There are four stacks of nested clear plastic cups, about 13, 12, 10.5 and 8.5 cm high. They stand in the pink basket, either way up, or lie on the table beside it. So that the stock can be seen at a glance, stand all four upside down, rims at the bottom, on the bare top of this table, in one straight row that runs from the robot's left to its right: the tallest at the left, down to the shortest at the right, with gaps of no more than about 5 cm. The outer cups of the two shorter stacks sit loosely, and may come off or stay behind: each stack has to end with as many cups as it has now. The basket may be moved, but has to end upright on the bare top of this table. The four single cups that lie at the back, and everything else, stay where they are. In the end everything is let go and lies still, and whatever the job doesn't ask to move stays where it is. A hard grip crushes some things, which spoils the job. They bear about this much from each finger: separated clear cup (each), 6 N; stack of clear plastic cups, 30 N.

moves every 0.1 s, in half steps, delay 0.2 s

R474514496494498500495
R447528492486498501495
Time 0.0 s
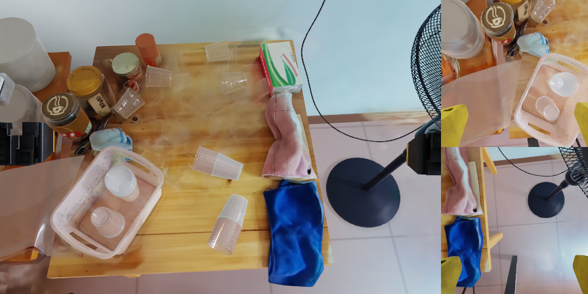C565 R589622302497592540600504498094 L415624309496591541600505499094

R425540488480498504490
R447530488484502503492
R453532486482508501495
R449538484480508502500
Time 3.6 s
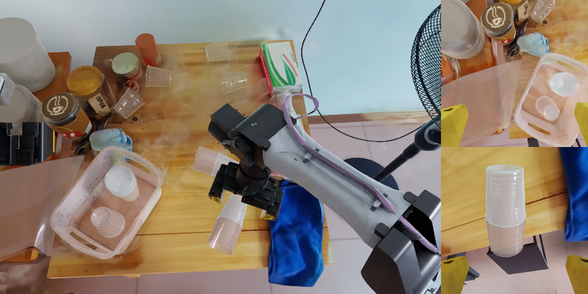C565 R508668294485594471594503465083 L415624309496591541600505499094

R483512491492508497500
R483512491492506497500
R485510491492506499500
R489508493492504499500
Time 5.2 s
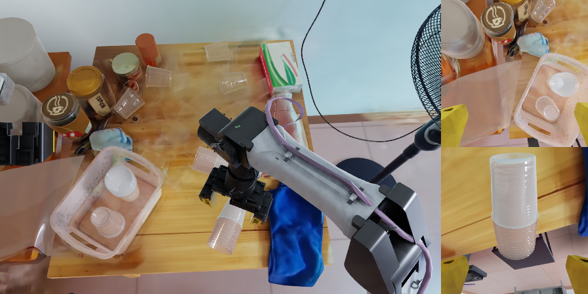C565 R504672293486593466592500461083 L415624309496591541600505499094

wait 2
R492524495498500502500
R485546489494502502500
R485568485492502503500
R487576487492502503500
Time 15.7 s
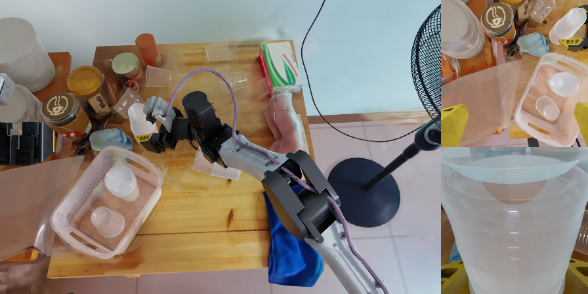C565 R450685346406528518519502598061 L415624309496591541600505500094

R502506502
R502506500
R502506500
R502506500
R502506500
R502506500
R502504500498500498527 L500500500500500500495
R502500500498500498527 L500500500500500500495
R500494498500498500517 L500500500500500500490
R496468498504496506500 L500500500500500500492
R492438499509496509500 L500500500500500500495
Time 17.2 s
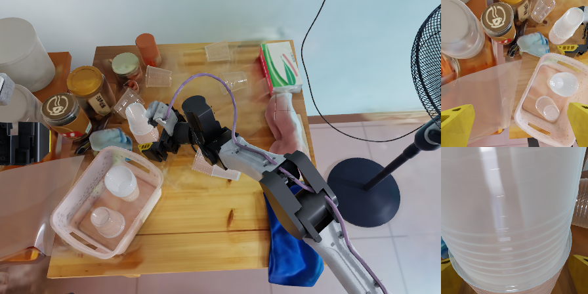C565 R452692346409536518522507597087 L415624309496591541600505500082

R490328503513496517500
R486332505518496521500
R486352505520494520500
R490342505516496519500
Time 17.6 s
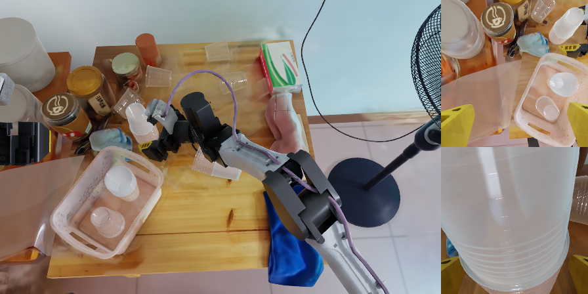C565 R452687346409539518523510597087 L415624309496591541600505500082

R490350503514496519500
R488348503516496521500
R486348505520494522500
R486356505522494520500
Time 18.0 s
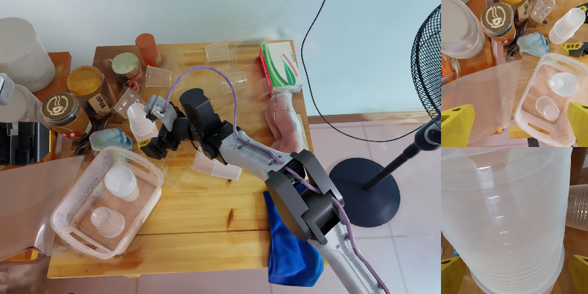C565 R452686345410540517524513596087 L415624309496591541600505500082

R488348503520494520500
R488350501520494520500
R498330500510498525500 L512508505499510508500
R498350498510498521500 L512508505499510508500
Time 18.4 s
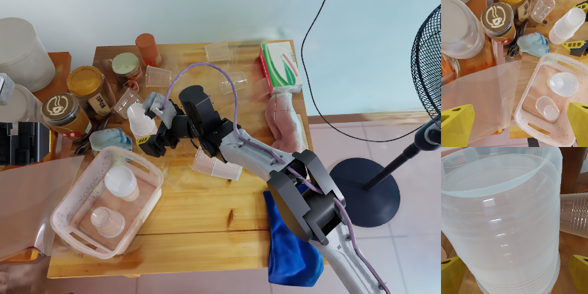C565 R452681346409538518524512596087 L415624309496591541600505500082

R508344495498500522500 L521516508497518514500
R511356493494502521500 L519518511497520516500
R531358483482506524500 L529524516496530522500
R548358476474508526500 L534528519496536528500
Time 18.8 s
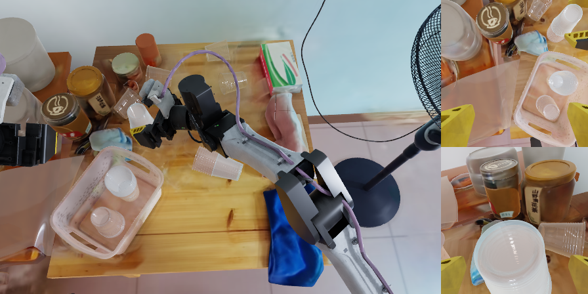C565 R451669346408534519526516595087 L418626310494591540599509493082

R545378480480506524500 L525524516496530524500
R550382478482506528500 L524526518496528524500
R560392469480506530500 L524526520496530526500
R557406461482504528500 L522526518496528524500
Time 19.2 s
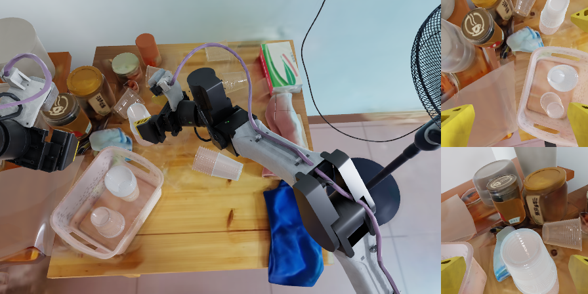C565 R458660344408532520531533589087 L424630311492592539595519476082

R561400461484504529500 L528528520494530525500
R565394461487506533500 L526528520494530525500
R563398459488504531500 L528526518494528525500
R567398460487504533500 L532530518494530525500
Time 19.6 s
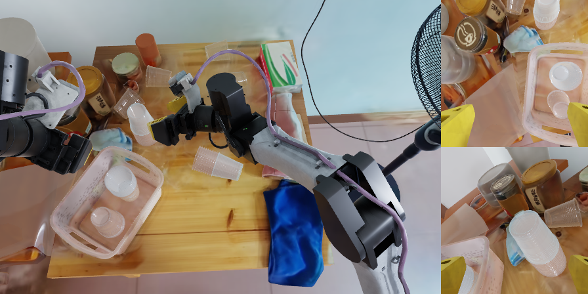C565 R469659339407531521535551579087 L430633314488592538588528461082

R569398458487504533500 L534532517494532525500
R565406457488502531500 L533530515494530523500
R567406456486502531500 L535532515494530525500
R569408454487502533500 L539534517492532525500
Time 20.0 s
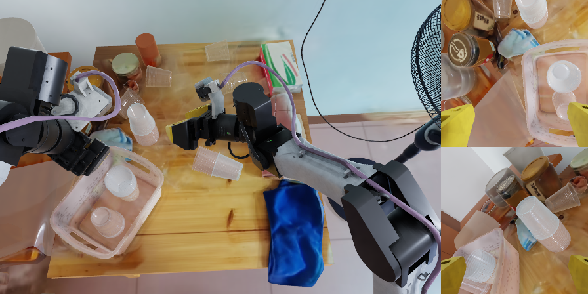C565 R480655333407527522535565567087 L436638315485592537577534447082

R567414454488502531500 L537532515492530523500
R568416452486502529500 L539534515492530523500
R570416450486502529500 L541534515492532525500
R566420450488500529500 L541530513494530523500
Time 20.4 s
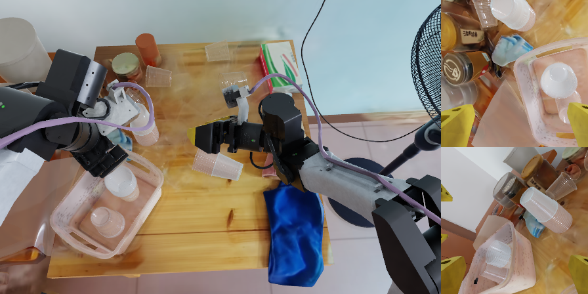C565 R491652328406523524533578554087 L443643317481592536564539434082

R568422450486500529500 L543532515492532523500
R570426448486500529500 L543532517492532523500
R566430449486500527500 L543528517494530521500
R568430446486500527500 L550524520494532521500
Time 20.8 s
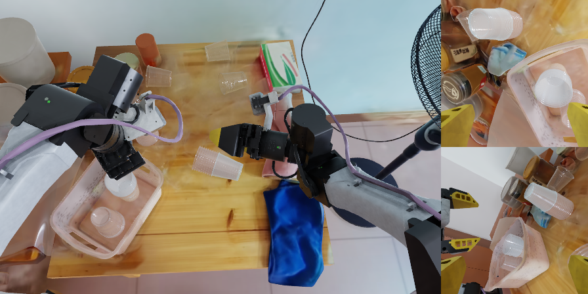C565 R503648323405518526527588539087 L451649318478591534548541422082

R570430444486498527500 L552522520494532521500
R568436444488498525500 L550520520494532521500
R570440444486496525500 L549526516492532521500
R569442440486496525500 L549528516490532521500
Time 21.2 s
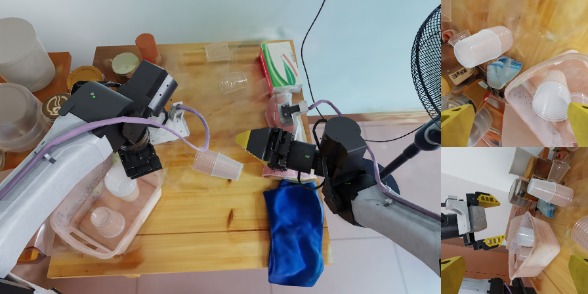C565 R515645317405513529520595523087 L460654321476591534531541414082

R569446440486496525500 L549528516490530521500
R569452438486494523500 L551530510488532521500
R571458436486494523500 L552532504486532521500
R571466436486494523500 L552532500486532521500
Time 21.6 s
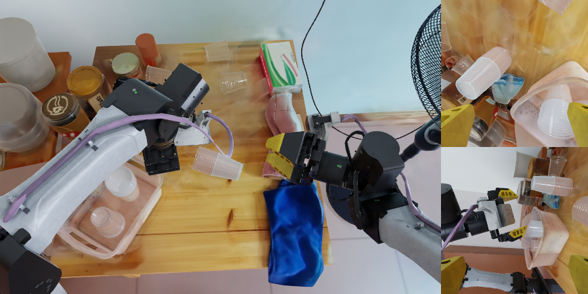C565 R528642312406508532511599508087 L470659324474590534514539409082

R569476434490492521500 L558534497484534523500
R565484435493490519500 L564538493484536525500
R555484439499490516500 L555534491484532523500
R530478449507488509500 L555536488482532524500
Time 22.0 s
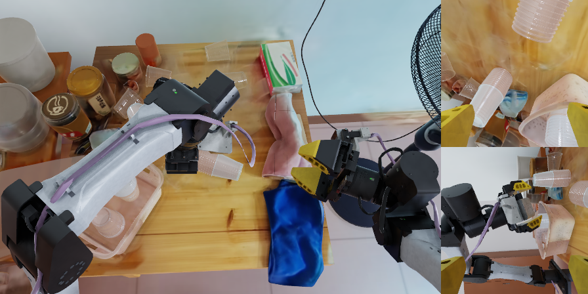C565 R541643306406502535499600492087 L481664325472590534496534406082

R507470461516486505500 L549532488482530524500
R496466470520488500500 L545530490484528521500
R496472476520492498500 L533528485484524521500
R496478478518494499500 L521524484486520519500
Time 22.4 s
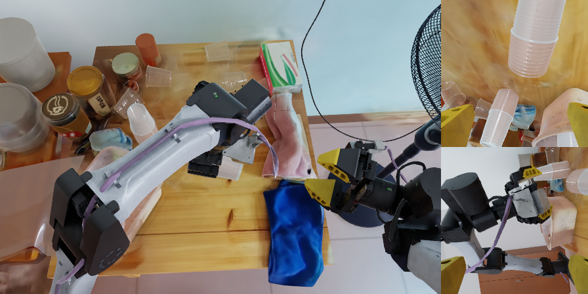C565 R545643303406499533494599488087 L493670325472590533480528406082

R496478480518494499500 L513520485487516517500
R499482484516496499500 L509516487489514517500
R499490490510496499500 L507516487489512515500
R500496494 L505516488489512515500
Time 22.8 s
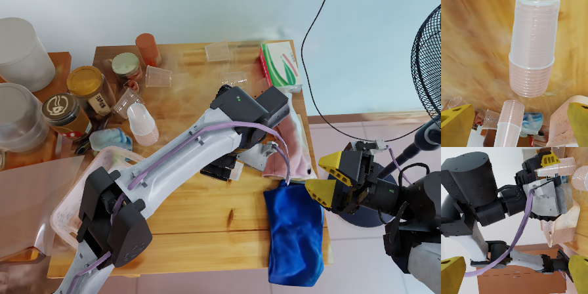C565 R545641301405497531495600493087 L498672324470590532471524407082

L503516486489510515500
L503516486489510515500
L503516486489510515500
L499516486491508515500
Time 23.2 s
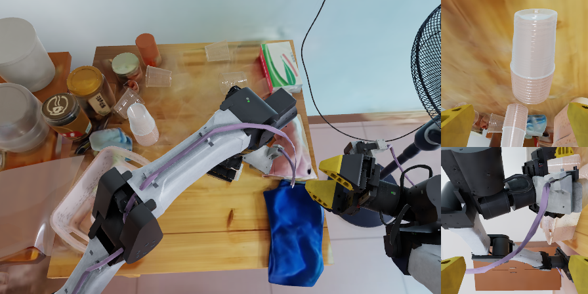C565 R544640299404496529495600496087 L501674324470590532467522408082

L493512487491506513500
L487510487493504513500
L487508489493504511500
L487508489493504511500
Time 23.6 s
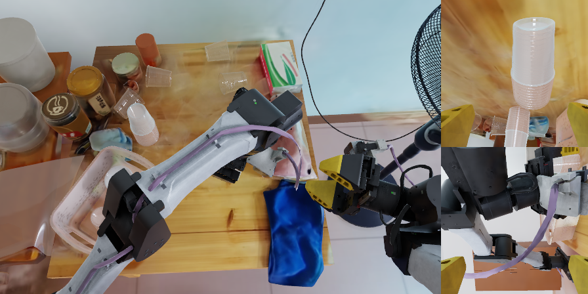C565 R544640299404496529495600496087 L502675324469590531465520408082

L487508489493504511500
L489508491495502508500
L494506495496502506500
L498502496
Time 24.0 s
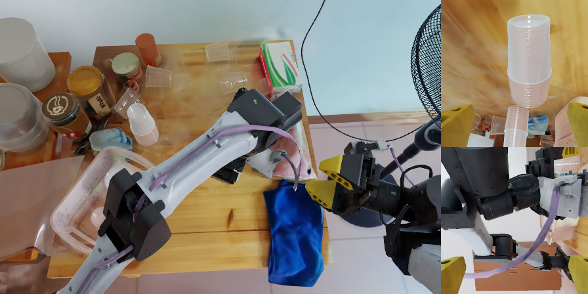C565 R544640299404496529495600496087 L501675323467590530463517408082

hold
hold
L496498498
L496498498
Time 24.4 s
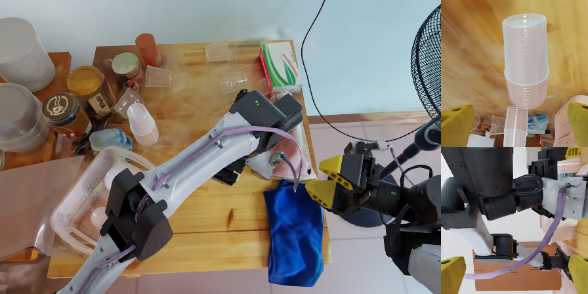C565 R544640299404496529495600496087 L501676322466589530462516409082

L496500498
L496498498
L496500498
hold
L496500498
L486518503496494506500
L477538508495490510500
L471560508491490515500
L467568509489488517500
L466564507489488515500
L472554504491488511500
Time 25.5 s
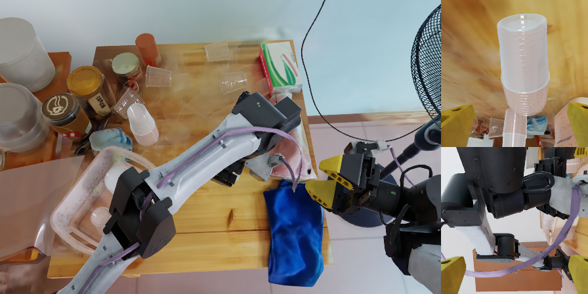C565 R545640300404497529495600495087 L499682323461588526463511408082

L478542502495490506500
L482534501496492504500
L486532503498492502500
L493528509502492500500
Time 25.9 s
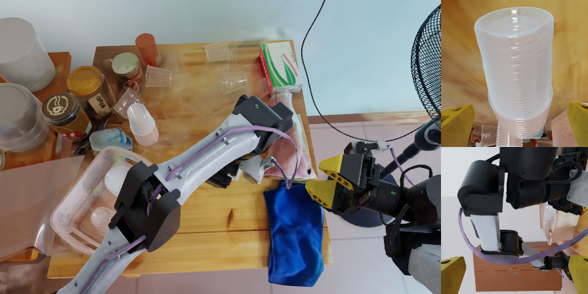C565 R545640300404497529495600495087 L495688323455587521465504406082

L495530512502492498500
L497532514504492498500
L499534516504492498500
L501530514504492496500
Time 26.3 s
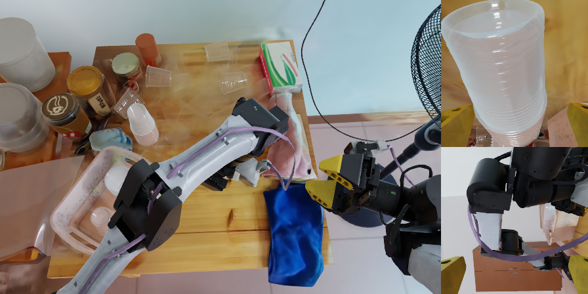C565 R545640300404497529495600495087 L493690322453586519466502406082

L503526514506494496500
L503520514506494496500
L505514514506494496500
L507510513505494494500
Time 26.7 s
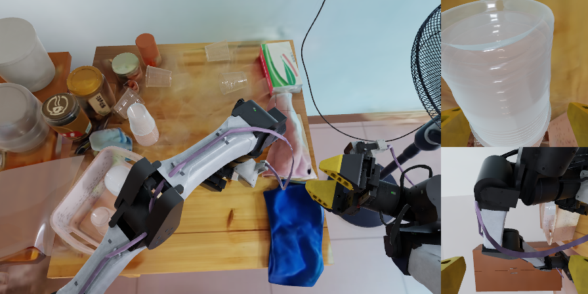C565 R545640300404497529495600495087 L492693322452586517466500406082

L507510513505494494500
L507510513506494496500
L505510510504496496500
L504506504
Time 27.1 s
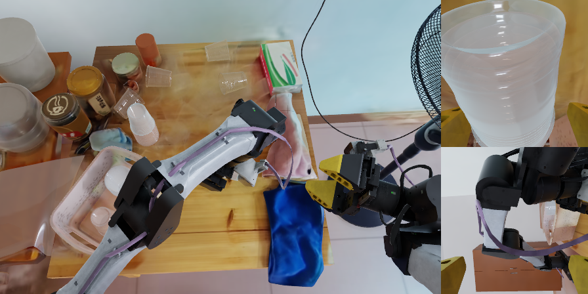C565 R545640300404497529495600495087 L492693324453586518468502405082

L504500502
hold
L500496498
L500496496
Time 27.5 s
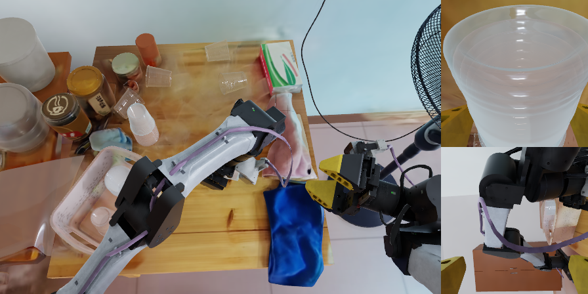C565 R545640300404497529495600495087 L493695325454587519469504405082

L500496496
L500496496
L500498496
L500498496
L500498496
L500496498
L500496498
L500496498
L500496500500500500495
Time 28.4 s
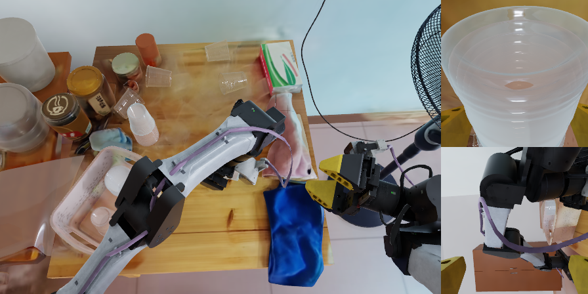C565 R545640300404497529495600495087 L493695324454587518469504405082

L502494502502500500495
L502492502502500500492
L502492502502500500492
L502494502502500500492
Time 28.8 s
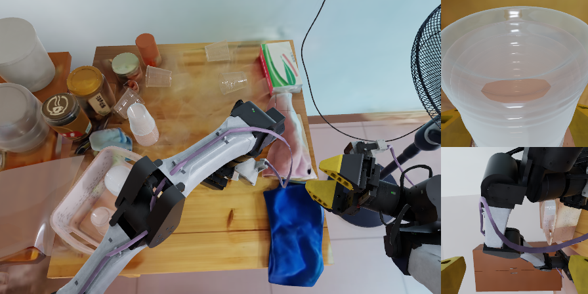C565 R545640300404497529495600495087 L493695324454587518469503405075

L502494502502500500492
L500494502502500500492
L500496502502500500492
L500496502502500500494
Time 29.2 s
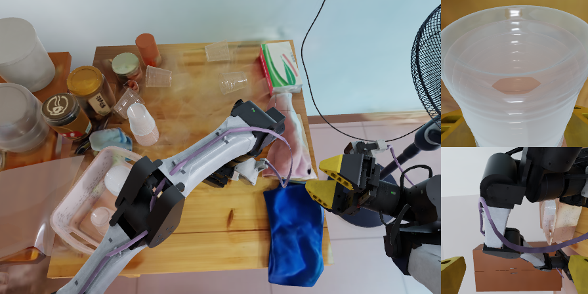C565 R545640300404497529495600495087 L493695324454587518469503405063

L500496502500500500495
L500496502
hold
L498488500500500500506
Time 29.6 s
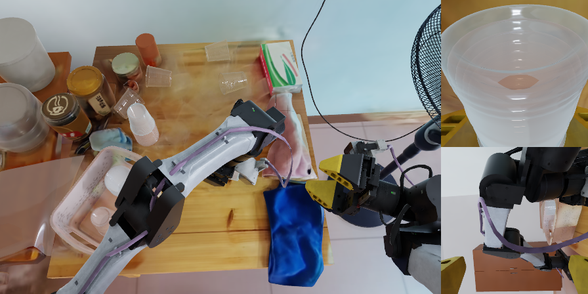C565 R545640300404497529495600495087 L493694324454587518469504405061

L496478498
L496460500504498500500
L494446500508496499500
L486440503516490499500
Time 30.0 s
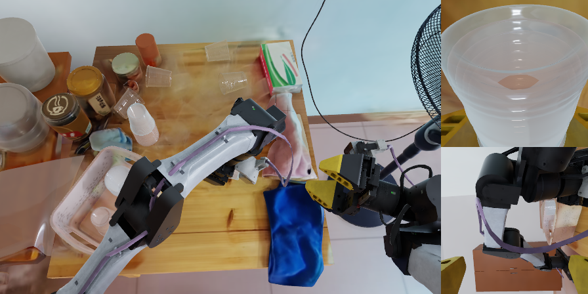C565 R545640300404497529495600495087 L493692324454587518469504405061

L476436502520484500500
L464442503528476500500
L458456503534472501500
L456468508540468499500
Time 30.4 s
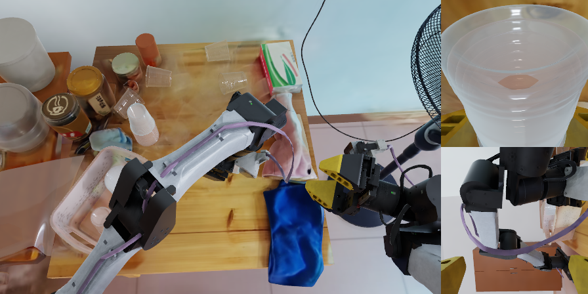C565 R545640300404497529495600495087 L491684325454586523476513404061

L466472521548466492500
L470472528553464488500
L473472532557464483500
L479478538557462481500
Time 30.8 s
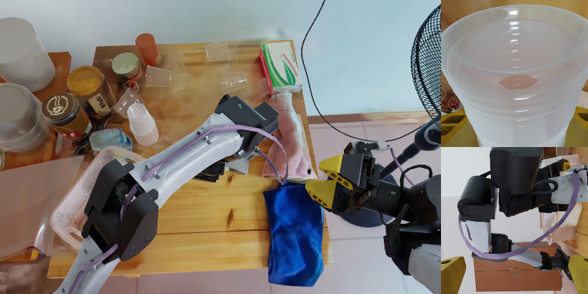C565 R545640300404497529495600495087 L484679323449581529489528405061

L485484543557462481500
L496492548559464479500
L496500548557464479500
L498498548556464477500
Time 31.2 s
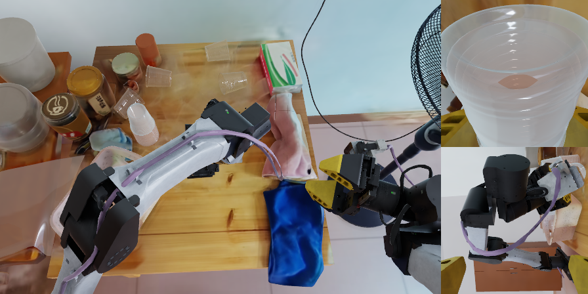C565 R545640300404497529495600495087 L481677327449576539508549413061

L500494550558464475500
L498492550558464473500
L498490548558466471500
L498490548560466469500
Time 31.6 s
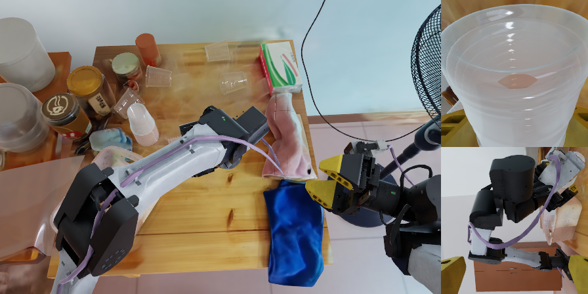C565 R545640300404497529495600495087 L480678331448571547525565428061

L498488548560466469500
L500486548560466467500
L500486548559466465500
L498486546557468463500
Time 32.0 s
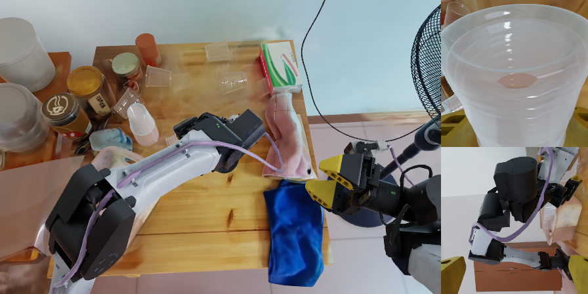C565 R545640300404497529495600495087 L479679335448566554542575449061

L498484546557468463500
L498482546557470461500
L500480546559470459500
L497482542557470459500
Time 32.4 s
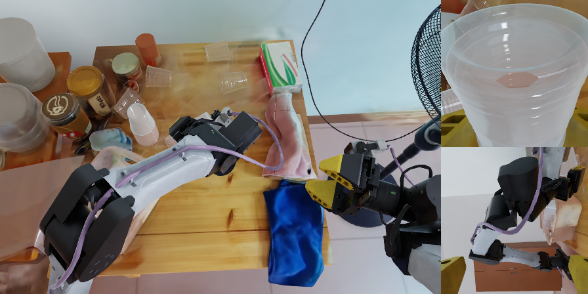C565 R545640300404497529495600495087 L478679339449562560559576471061

L500480544559470457500
L499478542557470455500
L497478542557472455500
L497476540556472453500
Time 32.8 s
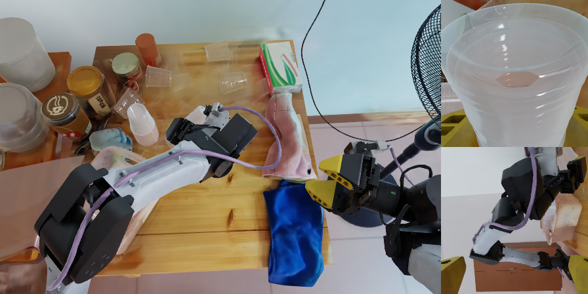C565 R545640300404497529495600495087 L478680343451557566573568494061

L497474540556472453500
L497476538556474451500
L495476537556474451500
L489484533554476449500
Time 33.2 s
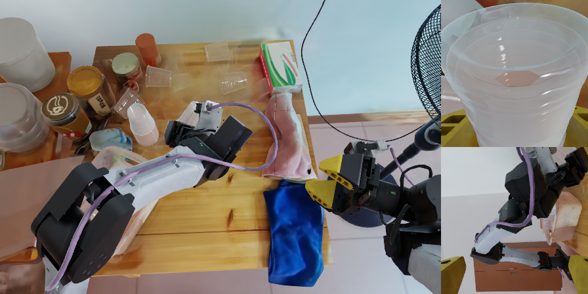C565 R545640300404497529495600495087 L477680346454553571584553515061

L484488531554476447500
L478498526552476450500
L478502522548478452500
L482502522545482458500
